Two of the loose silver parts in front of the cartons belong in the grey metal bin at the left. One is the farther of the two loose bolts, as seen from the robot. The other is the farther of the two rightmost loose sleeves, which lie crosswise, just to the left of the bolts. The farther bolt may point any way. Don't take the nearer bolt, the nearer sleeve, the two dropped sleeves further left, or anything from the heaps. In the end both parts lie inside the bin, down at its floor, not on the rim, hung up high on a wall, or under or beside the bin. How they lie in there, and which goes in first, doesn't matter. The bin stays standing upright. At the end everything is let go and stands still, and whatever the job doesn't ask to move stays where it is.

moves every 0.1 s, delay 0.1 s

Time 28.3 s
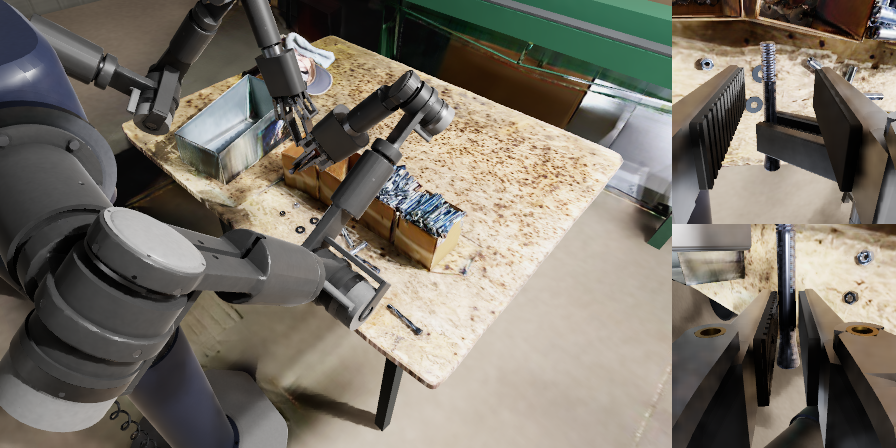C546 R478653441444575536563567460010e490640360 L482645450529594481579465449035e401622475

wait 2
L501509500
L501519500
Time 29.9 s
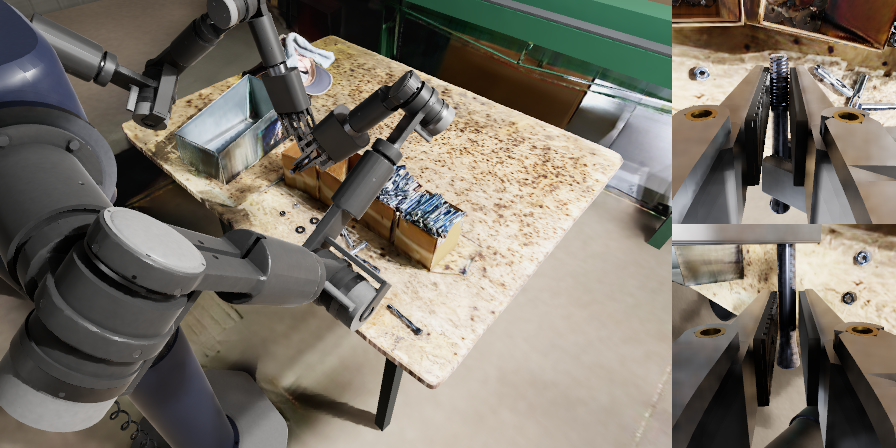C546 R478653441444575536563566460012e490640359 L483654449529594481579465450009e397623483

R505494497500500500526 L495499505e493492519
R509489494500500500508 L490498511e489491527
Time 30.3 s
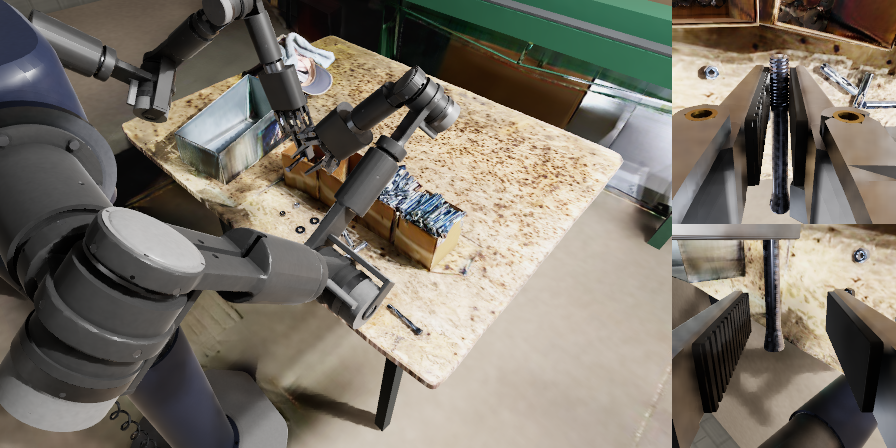C546 R481650437444575535561566457038e494639358 L479653454529594480579465449009e392621491

R537506467482519498500 L457493551504500505492
R532513469476527498500 L452492557506501508492
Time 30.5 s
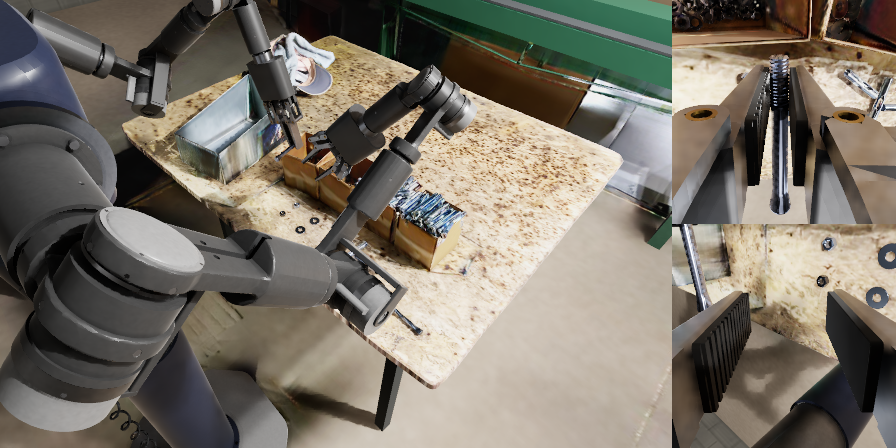C546 R490651430450580532554559440038e497638356 L469652463525595483579469448009e388621497

R527515473477529497500 L451489559508501509492
R525516474477530496500 L451489559508501510492
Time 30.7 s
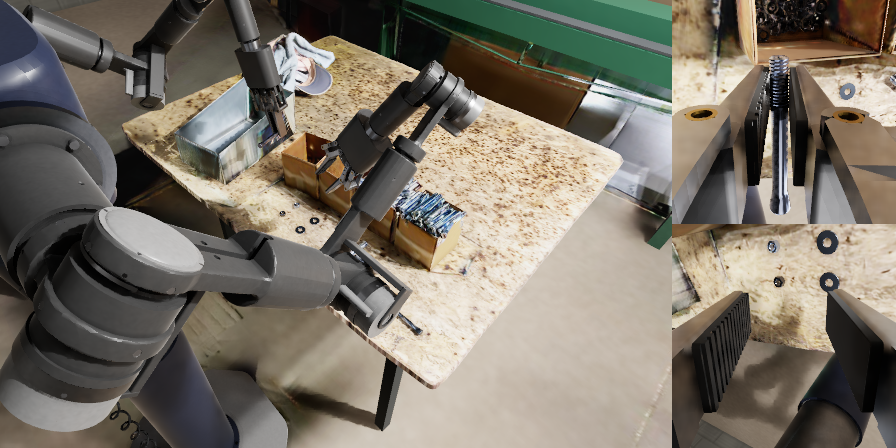C546 R494653425456585529544548424038e498638356 L461651472520597486580476446009e385619502

R523517474479532495500 L451491559508502511492
R522517475480532494500 L451494559508502511492
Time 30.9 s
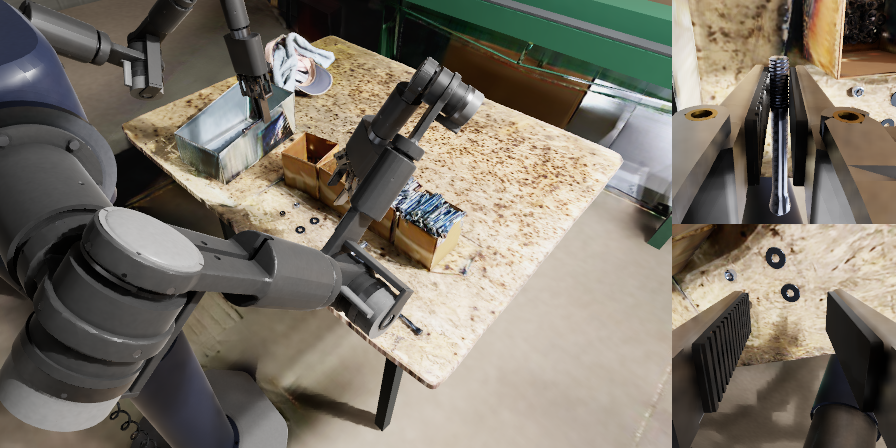C546 R499657419465591523525533409038e498638355 L451649484512599492581485443009e381616508

R522519475482533494500 L456506552506501508492e475502518
R521519476484534493500 L461517545505500505492e471514513
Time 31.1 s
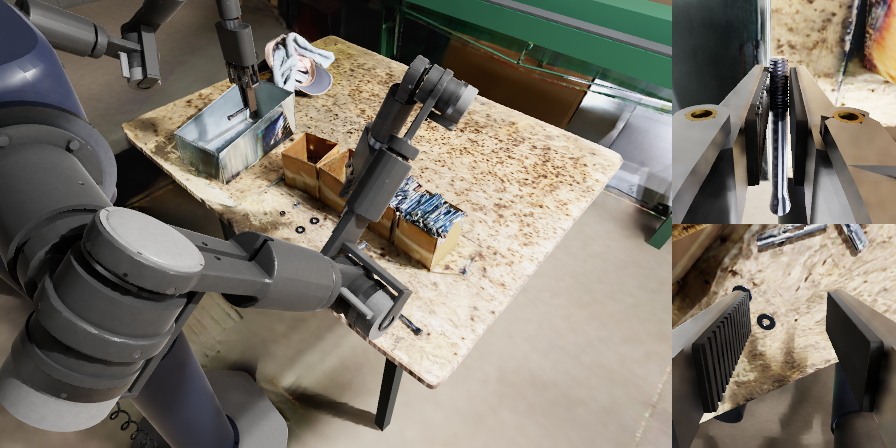C546 R504660414474595517502518402038e498639355 L441649496505600497580494440009e376614513

R520523477485534491500 L471537531502499503492
R519525478486534490500e497511488 L479550522
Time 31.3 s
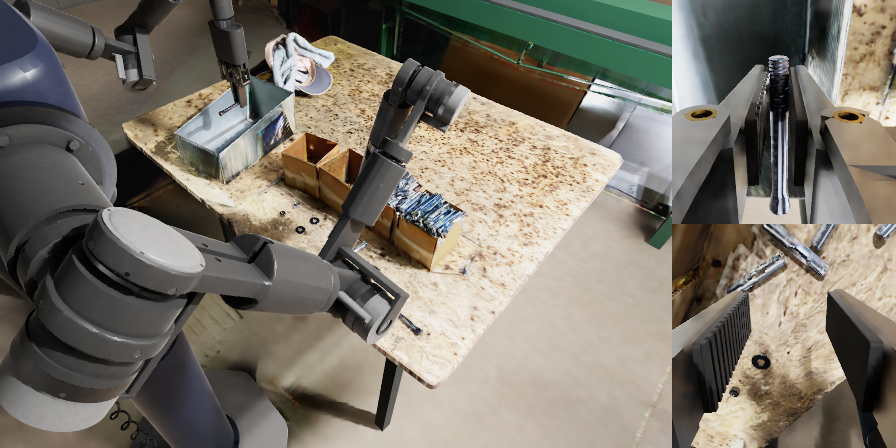C546 R509665409484598511476507403038e497641354 L434653504502600500580498440009e370617515

R520530476490531491500e498516481 L487562511
R523536473492527491500 L493569504
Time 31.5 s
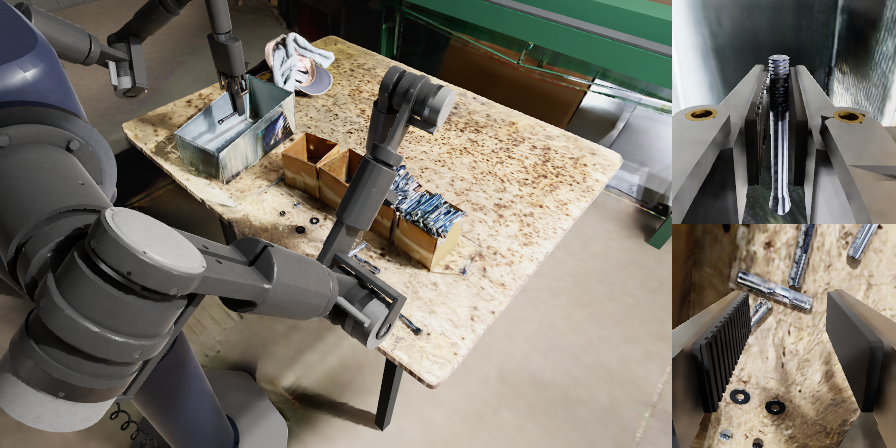C546 R513670405493600505453501412038e496644351 L432664508502600500581498441009e363623516

R516530480495515495500 L494559499e482532486
R508521488498504498500 L494546499e488526487
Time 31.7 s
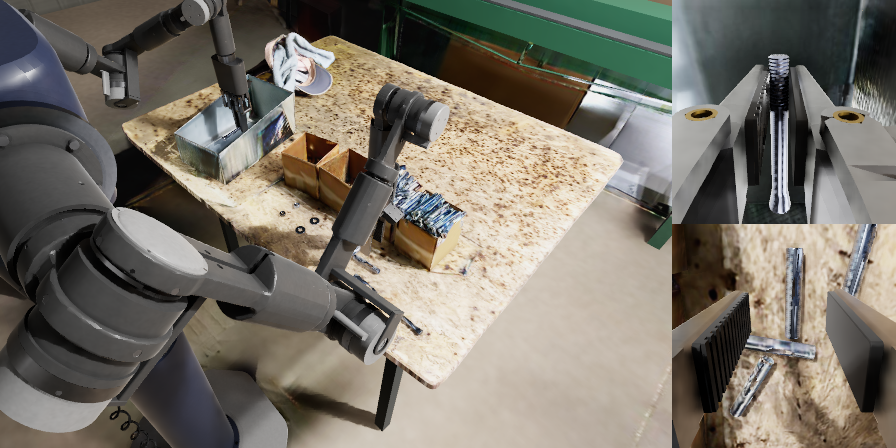C546 R518677400499600501438500421038e495647347 L431677509502600500581499441009e359629514

R504510494 L498531498
R500504497 L498520499
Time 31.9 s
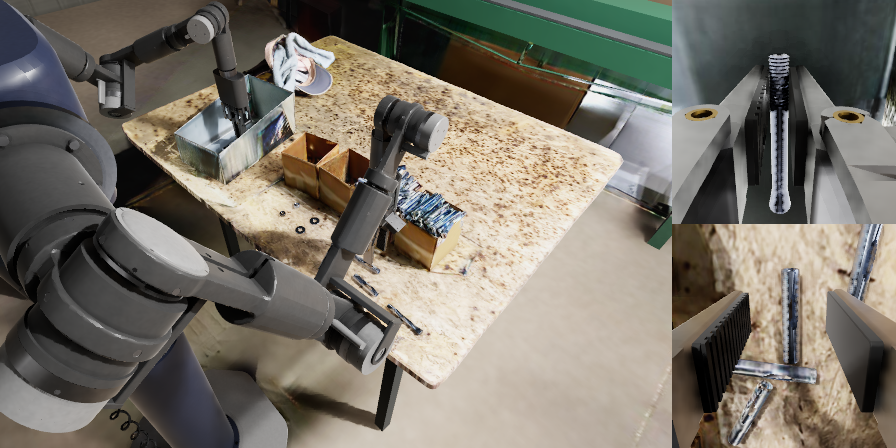C546 R519681398500600500436500423038e494649344 L430687509501600500581499441009e356634512

Re506499496 L499509499
Re506499497 L499503500
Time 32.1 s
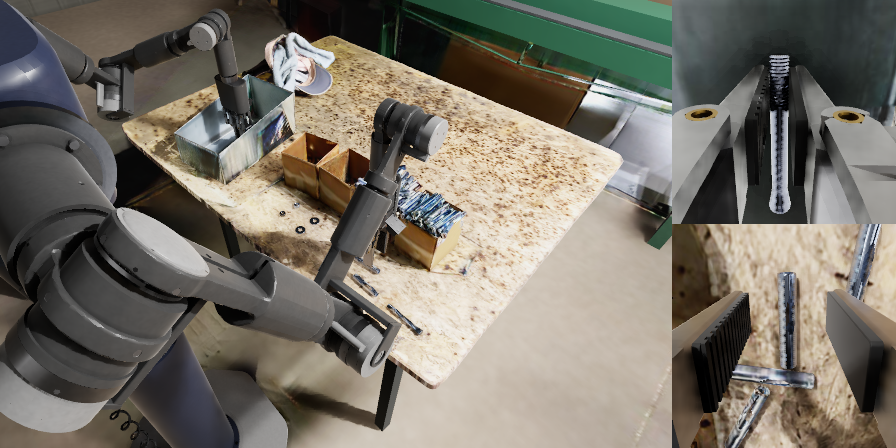C546 R519681398500600500436500423038e494650344 L430688509501600500581499441009e355635511

R502500499
hold
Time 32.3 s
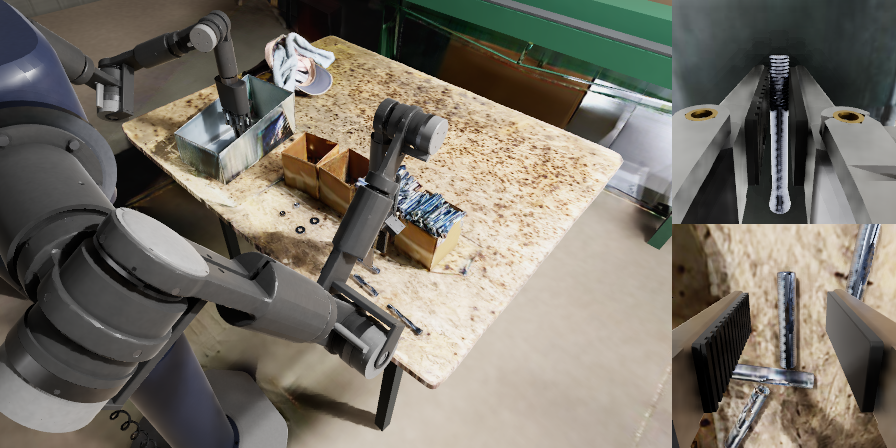C546 R519681398501600500436500423038e495650343 L430689509501600500581499441009e355636511

hold
R500505500500500500490 L501500500500500500520
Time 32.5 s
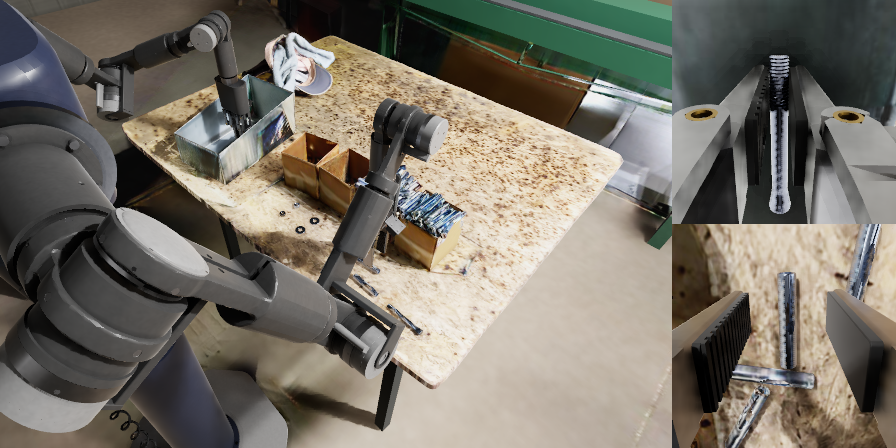C546 R519681397501600500436500423038e495650343 L430689509501600500581499441009e355636511

R500511500500500500490 L500500500500500500520
R499519500500500501493 L500500500500500500518
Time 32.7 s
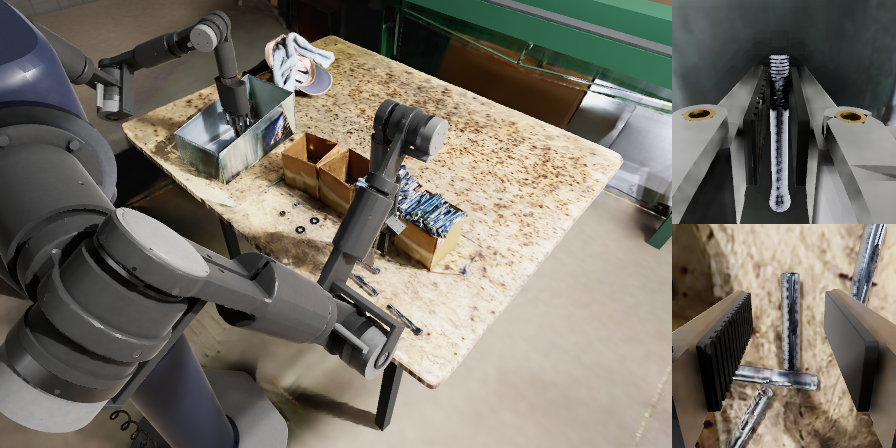C546 R520682398501600500436501423032e495650343 L430689509501600500581499441017e355636511

R499525500 L500500500500500500505
R499520499
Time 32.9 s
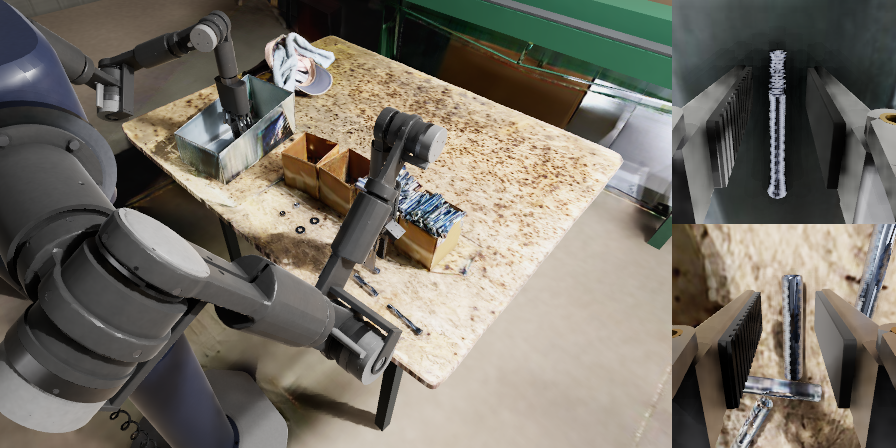C546 R520686398501600501436501423027e494652341 L430689509501600500581499441027e355636511

R499512498e503503492
R499506499499499500482e506500493
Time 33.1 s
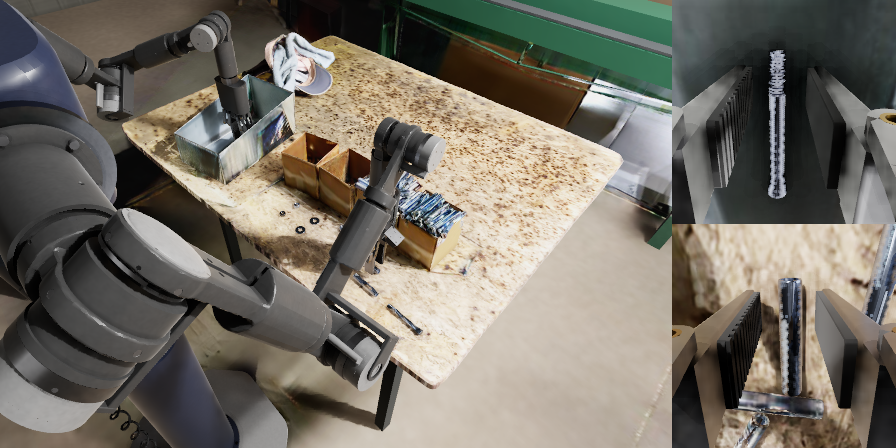C546 R519690398500600500436500423027e493653340 L430689509501600500581499441027e355636511

R501503498499499499482
R501501500500500500488
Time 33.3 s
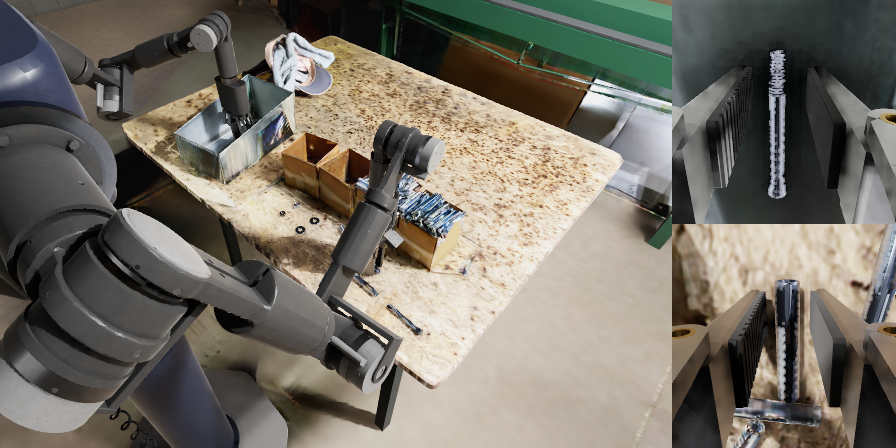C546 R519691398500600500437500422017e494653338 L430689509501600500581499441027e355636511

hold
hold
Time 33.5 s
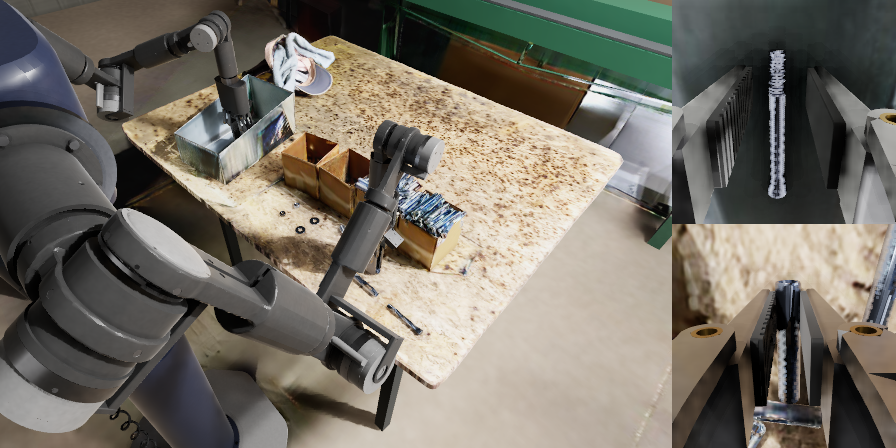C546 R520691398500600500437500422012e494653338 L430689509501600500581499441027e355636511

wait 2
R500493500 L500493500
R500485500 L500486500
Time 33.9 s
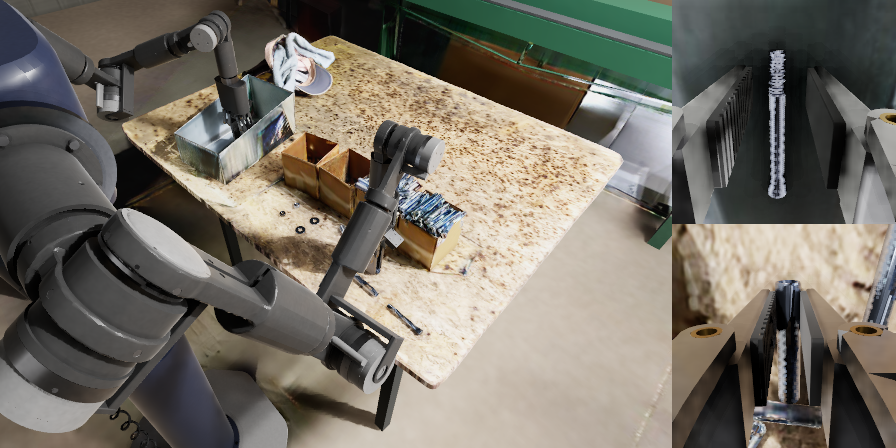C546 R520691398500600499437500422012e494653338 L430689509501600500581500441027e355635511

R498470504501498500500 L501468500
R496459508502496501500 L501453500
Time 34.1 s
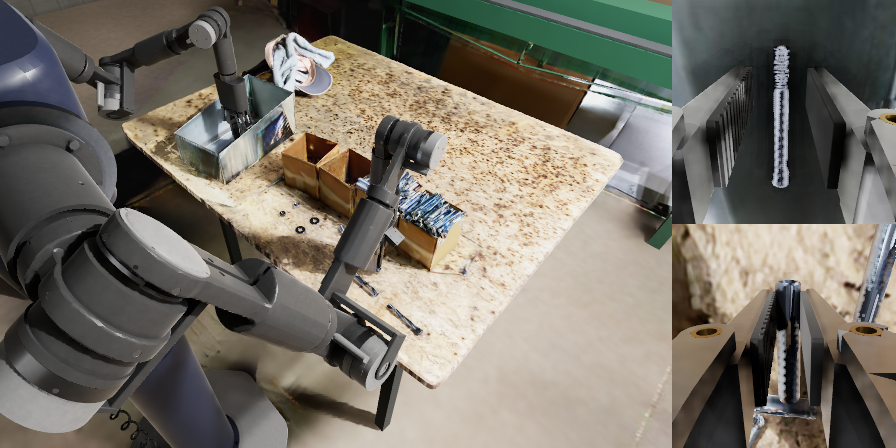C546 R519685397499600499437499422012e496650341 L429683509500600500581500441027e357633512

R491458518507487503500 L504439500
R486462526511479505500 L505431499
